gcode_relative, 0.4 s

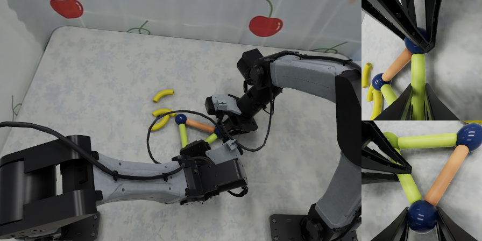R 249 -100 35, -33 54 -77, 94 22 -25, 34. L 204 -48 34, 72 -12 -68, -63 -52 -57, 16. Camera -11 2 696, 40 2 -92, 2 -100 -1

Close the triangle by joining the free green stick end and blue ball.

T1 G91 G1 X3.3 Y-3.8 Z0.6 A-0.1 B0.3 C-1.2 S0.0
T2 G91 G1 X0.0 Y-0.1 Z0.0 A0.0 B0.0 C0.0 S0.0
